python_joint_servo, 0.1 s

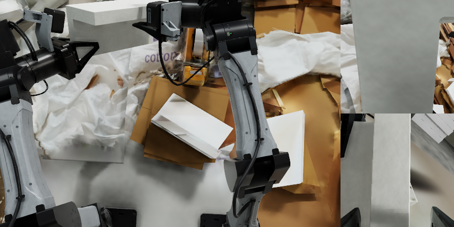R joints 14 122 127 -35 -66 -68, 470 85 363, 12 97 -20, 78 4 63, 60. L joints 20 95 96 -57 56 12, 406 192 315, 58 -67 -47, -39 -73 56, 23. Camera 148 2 983, 17 1 -98, 5 -100 0
right.servo_j([0.237, 2.135, 2.219, -0.613, -1.157, -1.186])
right.gripper.move(0.060)
left.servo_j([0.354, 1.665, 1.668, -0.994, 0.973, 0.206])
left.gripper.move(0.023)

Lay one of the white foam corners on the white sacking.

right.servo_j([0.234, 2.134, 2.184, -0.597, -1.137, -1.161])
left.servo_j([0.354, 1.665, 1.667, -0.994, 0.972, 0.206])
left.gripper.move(0.017)
